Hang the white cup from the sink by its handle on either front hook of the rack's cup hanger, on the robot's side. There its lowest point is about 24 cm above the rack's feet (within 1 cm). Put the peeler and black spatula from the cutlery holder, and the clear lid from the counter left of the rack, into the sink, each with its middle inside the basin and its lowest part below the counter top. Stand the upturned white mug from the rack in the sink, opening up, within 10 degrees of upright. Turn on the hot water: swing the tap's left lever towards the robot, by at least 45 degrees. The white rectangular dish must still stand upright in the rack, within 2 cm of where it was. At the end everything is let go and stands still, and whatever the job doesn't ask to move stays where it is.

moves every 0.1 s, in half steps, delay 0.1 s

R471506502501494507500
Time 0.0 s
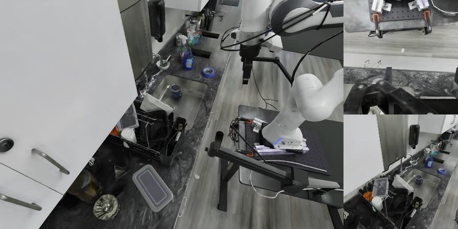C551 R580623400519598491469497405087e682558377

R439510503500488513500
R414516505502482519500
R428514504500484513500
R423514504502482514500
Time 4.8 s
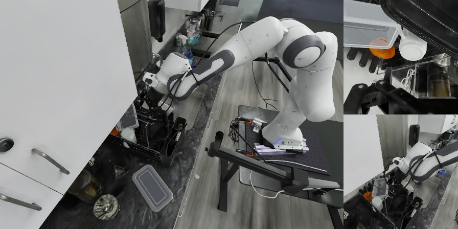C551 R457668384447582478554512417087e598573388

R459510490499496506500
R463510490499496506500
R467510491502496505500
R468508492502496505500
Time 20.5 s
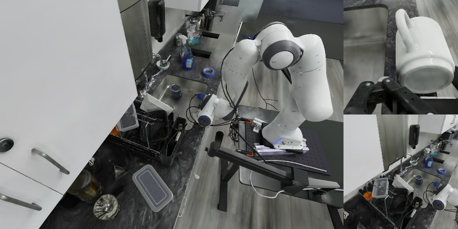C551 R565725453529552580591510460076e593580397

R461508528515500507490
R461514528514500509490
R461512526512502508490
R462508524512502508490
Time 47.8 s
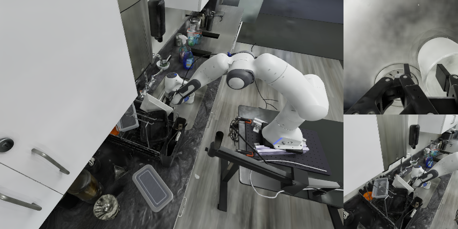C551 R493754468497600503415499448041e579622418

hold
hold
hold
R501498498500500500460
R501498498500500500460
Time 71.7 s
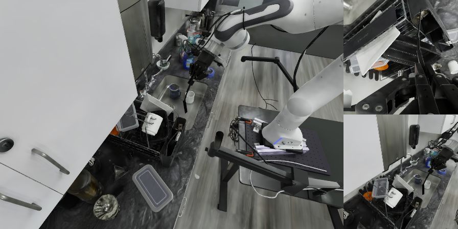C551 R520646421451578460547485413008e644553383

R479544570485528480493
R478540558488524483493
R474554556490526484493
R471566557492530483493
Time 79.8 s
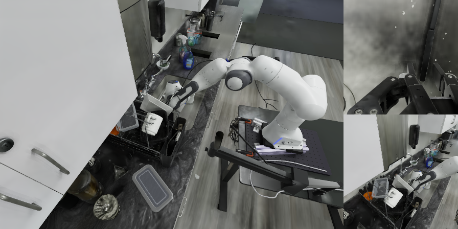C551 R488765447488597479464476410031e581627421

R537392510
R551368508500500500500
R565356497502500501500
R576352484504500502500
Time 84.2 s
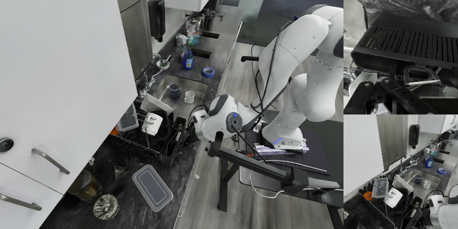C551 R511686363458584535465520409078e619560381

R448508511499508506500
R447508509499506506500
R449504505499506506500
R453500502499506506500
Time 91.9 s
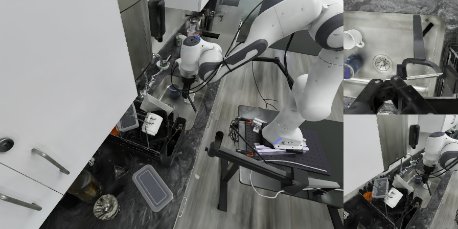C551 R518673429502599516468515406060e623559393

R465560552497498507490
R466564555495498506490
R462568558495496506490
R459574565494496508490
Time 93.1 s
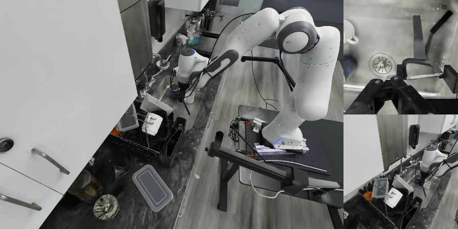C551 R513701447497600507470506405060e606570406

R466604531479490508490
R469602525476490509490
R467604524476492509490
R467606524476492509490
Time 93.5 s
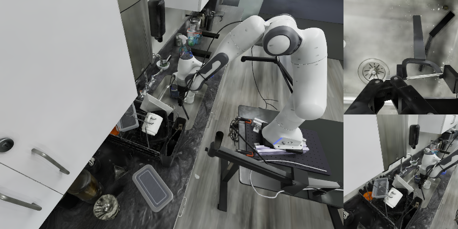C551 R513715450496600497473496404060e601578414

R468600523478492510490
R453598520482494510490
R441594519487496509490
R428590518492498507490
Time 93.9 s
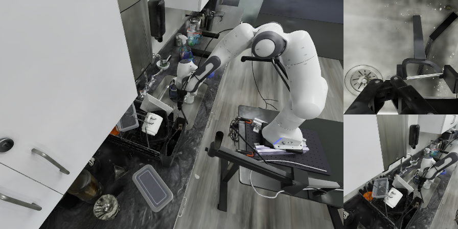C551 R511730452495599487477486404060e596590422

R421588514495500506490
R420592512495500506490
R424604507
R433614502
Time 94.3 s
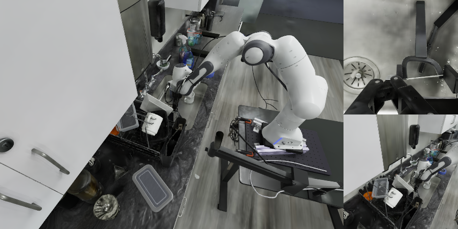C551 R502737453493599486477484404061e591599425

R441616504
R458594505
R465586508
R473576510
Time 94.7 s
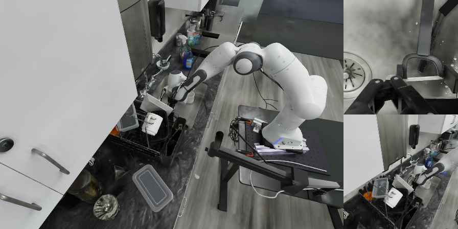C551 R495749452492598484478483404060e586612426

R478570510
R482556510
R487554509
R489550510
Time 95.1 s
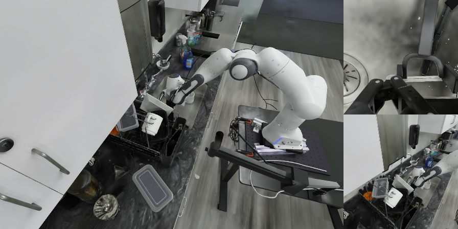C551 R492756451492598483478482404060e584620426

R489548510
R491546509
R491546509
R493544510
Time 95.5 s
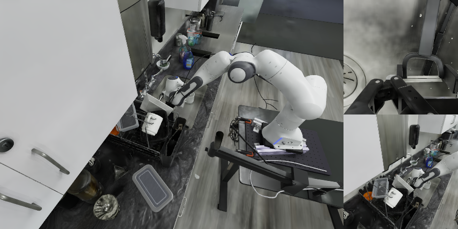C551 R491759451492598483478482404060e583623426

R493544510
R495540511
R497534512
R497530512
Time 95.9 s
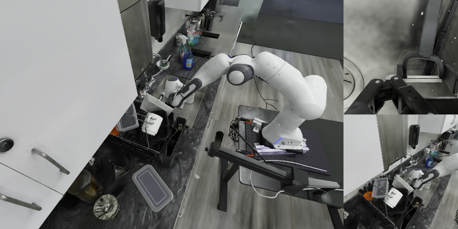C551 R490762451492598483478482404060e583627425

R499526513
R499524511
R500522509
R501516507
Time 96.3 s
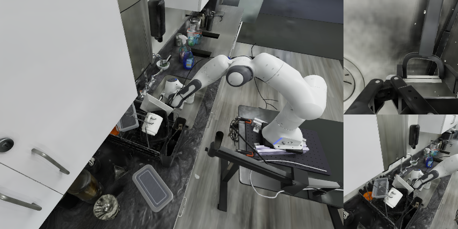C551 R490764452492598483478482404060e582629425

R500508504
hold
hold
R501494498
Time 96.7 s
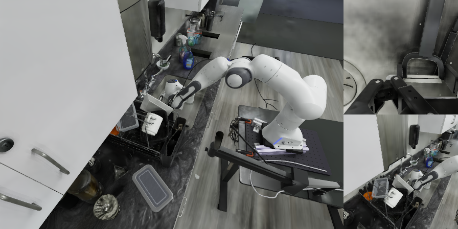C551 R490765453492598484477482404060e582631425

R501494498
R501496498
R501496498
R501496498
R501496498
R503496499
R503496499
R503496499501500498516
R503496499501500498516
R503496499501500498516
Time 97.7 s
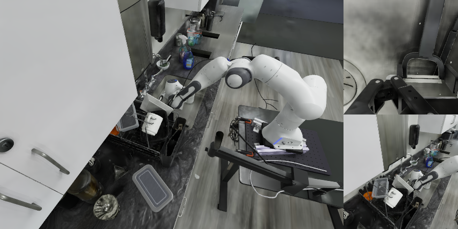C551 R489765453492598484477482404063e582631425

R503496499500500500509
R503498499
R504498500
R504500500
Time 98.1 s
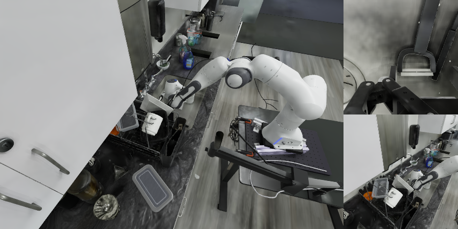C551 R489765453492598484477483404076e582631425

R504500500
R505500498
R503500497
hold
R508460502
R514424504
R523388502501494503500
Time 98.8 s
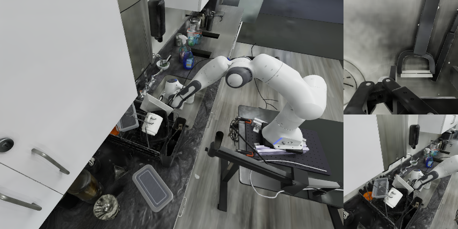C551 R490762453492598484477483404076e583626425

R534368498501490503500
R552358487503480508500
R567356474504470511500
R577358463504462515500
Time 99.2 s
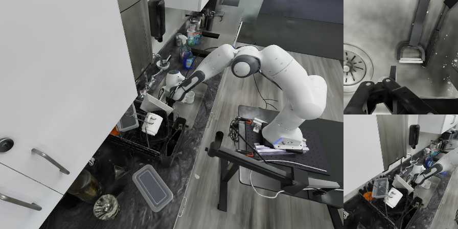C551 R494743453492599485483484403076e587609425

R581358458506458516500
R580360455510454518500
R578362455511454518500
R571370447516454518500
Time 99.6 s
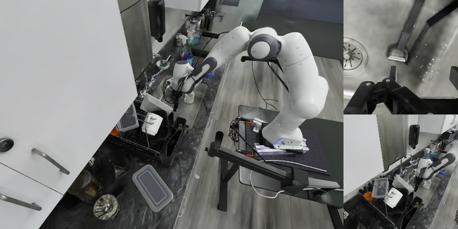C551 R504723447488598485503485401076e598587422

R567374441518454517500
R558384432523452517500
R550390424527452517500
R543398416532452517500
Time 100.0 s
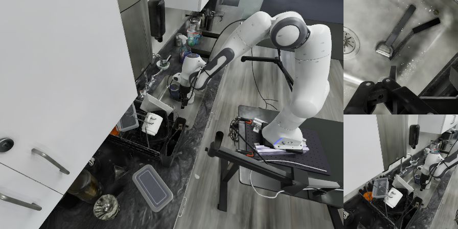C551 R514706437485598490524494403076e611571414

R537404409535454516500
R528416410533458515500
R520426414533460515500
R509434423531466514500
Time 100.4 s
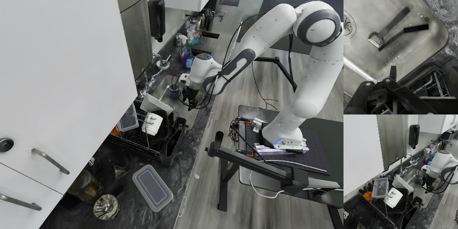C551 R521695423482598501544509410076e621561401

R504436425528468515500
R500436423526470514500
R497438426526472514500
R494436422526472516500
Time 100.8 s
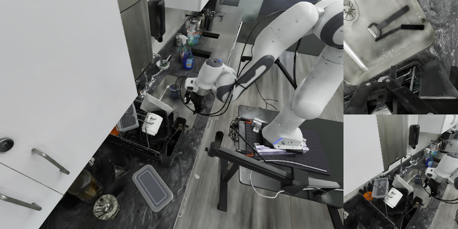C551 R525690413479597510555520419076e628557392

R494434418526470516500
R491436419526470516500
R489438414526470514500
R485440409526468514500
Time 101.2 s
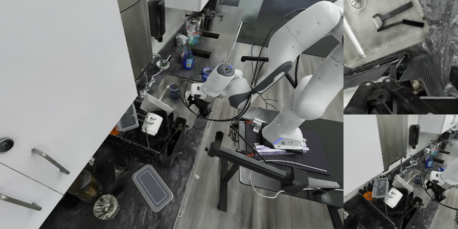C551 R528683400473594520566533432076e637554384

R482446415523472513500
R475452411525470512500
R469456409529470509500
R467462419525472507500
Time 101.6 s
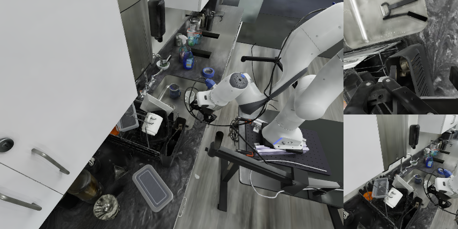C551 R529679388466590527573543447076e643553378

R457468412525472507490
R446470407525470507490
R440472411523472506492
R428482403521472503491
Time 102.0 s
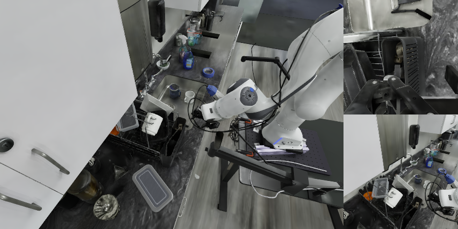C551 R529678379462586534578549462065e644553376

R420492397521472503490
R416500395517472501491
R411510391515472500490
R407518387516474499491
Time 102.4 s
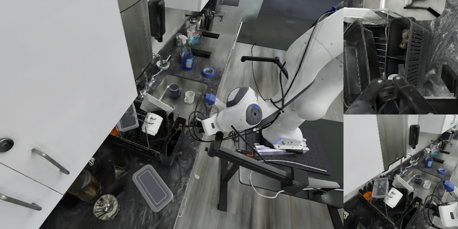C551 R524678368457580542583553483056e637555377

R405522386516474499491
R403526380516474499489
R403528380514474498491
R404528383514474498493
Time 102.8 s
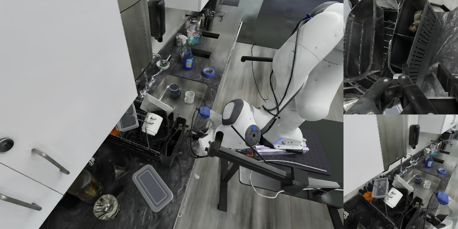C551 R517681357453575547585553502037e623558380

R404530383515474496491
R406532384517474497491
R407532387518472495494
R408536389519472493491
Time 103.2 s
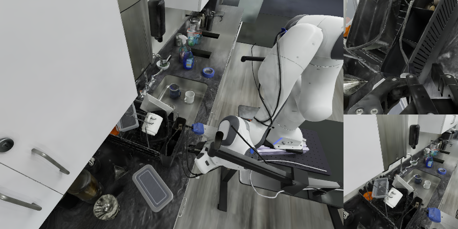C551 R509685344448570549584551518028e610565379

R408536389519472493491
R409536392520474494493
R408540394521474492491
R409542396523474493491
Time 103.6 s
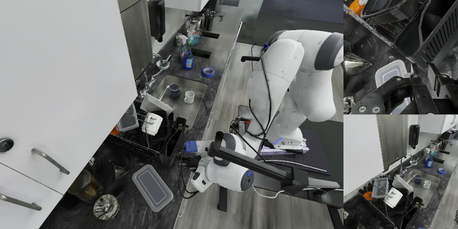C551 R501689331443565550582545536019e599574374

R411542406521476492492
R406548417522476490491
R400554425523474489491
R413548440518480490493
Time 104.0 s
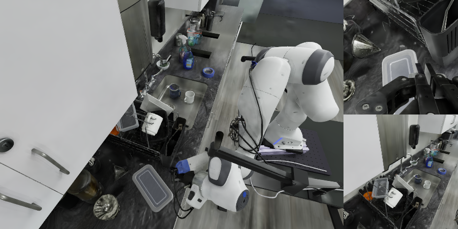C551 R493693321438560550578536552000e591584367

R408556456518480489500
R403560466521480488500
R415550474516484490500
R413556488516484490499
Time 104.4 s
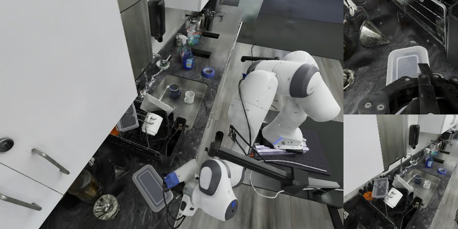C551 R485699318437559550574527561001e586592363

R410560498515484487499
R413558502514486489499
R410562509511486485499
R409566511511484485499
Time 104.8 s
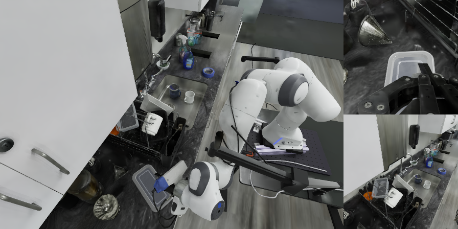C551 R475705321437557553571516568001e582601362

R410566514509484486499
R425554505505486489499
R433550502504488491499
R441544499504490491499
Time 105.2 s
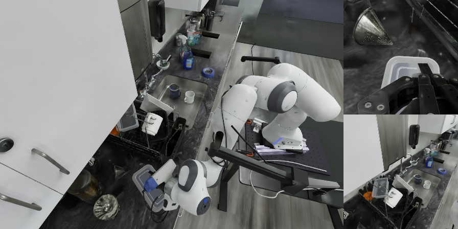C551 R467711326438558553568507573001e579608362

R443542500503490493499
R446540497503490495499
R451538497500490496499
R456536495500492496499
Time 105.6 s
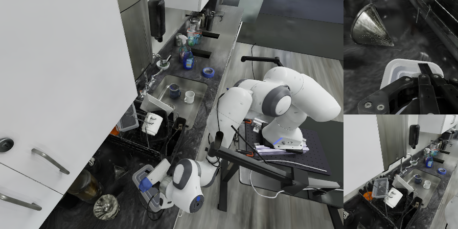C551 R463714328438558553567503574001e578612362

R459532494500492496499
R459530494500492496499
R460530495500492496499
R463530494499494497499
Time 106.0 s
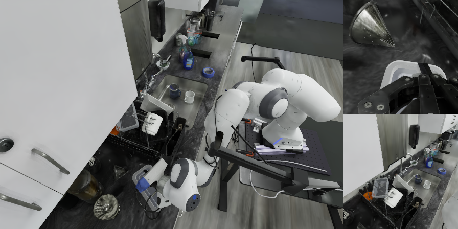C551 R460716329439558553565500576001e577615362

R468528492498494499499
R472526489
R475522488
R475520488
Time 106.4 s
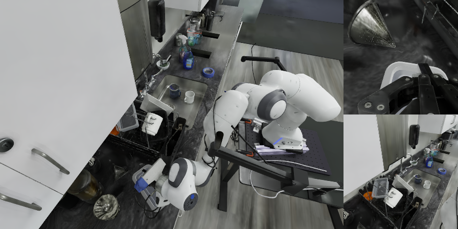C551 R459717330439558553565499576001e577617362

R476518489
R476518489
R477516492
R481510493
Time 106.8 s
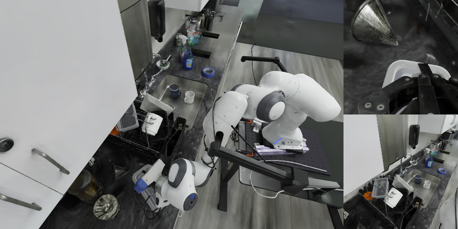C551 R458719329438559552564499577001e576618362

R486502496
R492496498
R496494498
R500494500
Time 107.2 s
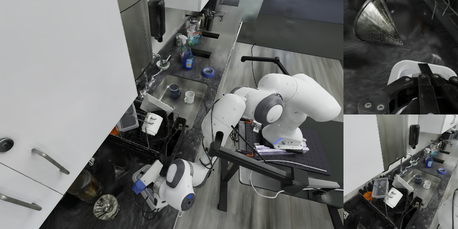C551 R456720328437559551563500577001e576621361

R504496502
R505500503
R505500503
R505500503
R505500503
R505500503
R505500503
R505500503
R504498502
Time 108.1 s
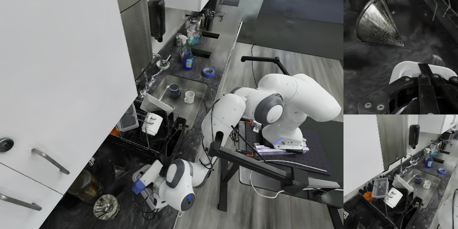C551 R456720328437559551563500578001e576621361

R504498502
R503496503
R501496503
R481504522
R459514541
R451518544
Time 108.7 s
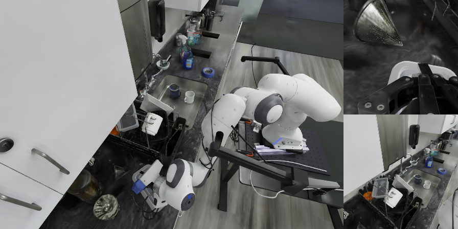C551 R456720330437559551563500577001e576622362

R437528550
R429538549
R436540539
R449546525
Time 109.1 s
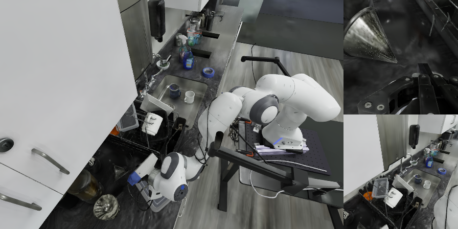C551 R448722339437558552563500577001e575626364

R465548510
R476550500
R483550494
R495538482
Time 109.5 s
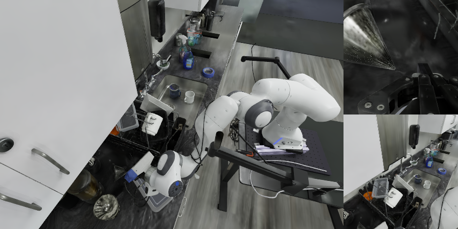C551 R445727341438559551563500577001e574632365

R505526474
R512516459500498500499
R516508450502496501499
R521508439502492501499
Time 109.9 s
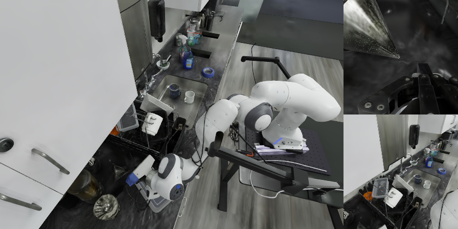C551 R446730338437560550562500578001e574634363

R526508433500490500499
R528506429500488500499
R529504427499486502499
R534500432499486502499
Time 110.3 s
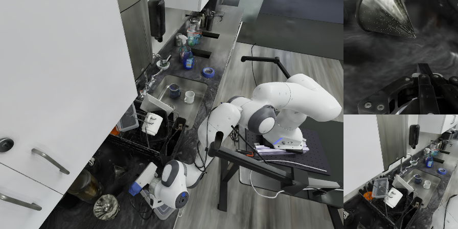C551 R450731326434560546557499582001e576634359

R539500439500488504499
R553500452500492504499
R565498459
R568498472
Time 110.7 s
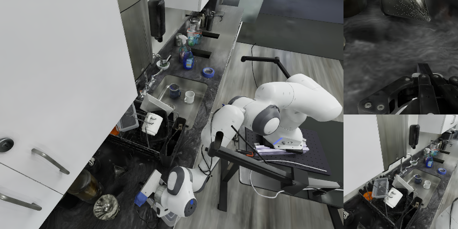C551 R457732317432560542552499585001e577630356

R568494481
R555492490
R543492498
R542460495494508513499
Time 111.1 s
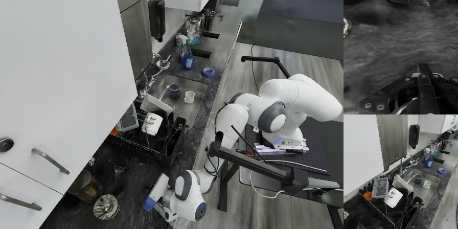C551 R464732313432561541551500586001e578623355

R545426492485512522499
R557420482479514532499
R566424476474516537499
R578446470473518540514
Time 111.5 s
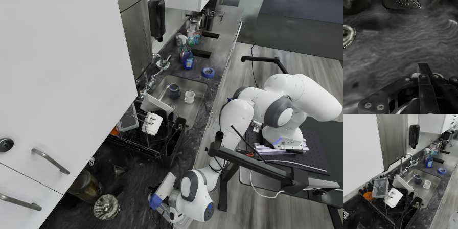C551 R469725311428558539554512583001e579616355

R583466468472518542505
R583476463469518543506
R577480461468518545500
R574478459467518547507
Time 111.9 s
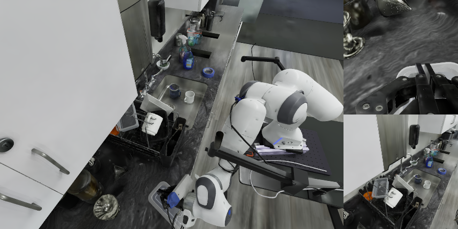C551 R483722305421549537558537573010e584607351

R570476457466518546500
R569474455466516546507
R566474451466516546500
R566474451465516548506
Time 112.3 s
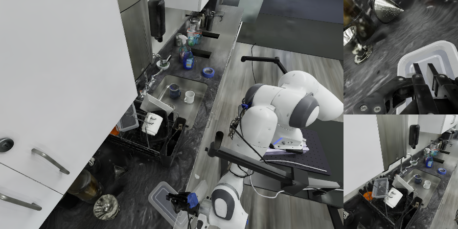C551 R493721300417541537555557561016e587606346

R567476450465516548500
R567480445463516547507
R567484445464516545500
R546492457474512532500
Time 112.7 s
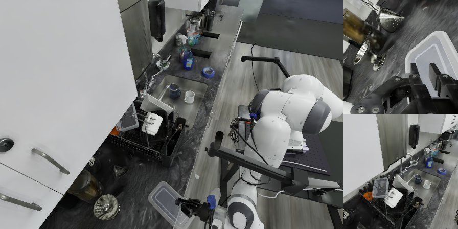C551 R505718293412527538543579544024e592606338

R544498463476512529500
R541500468476514529500
R540502470477514527500
R530504472482512520500
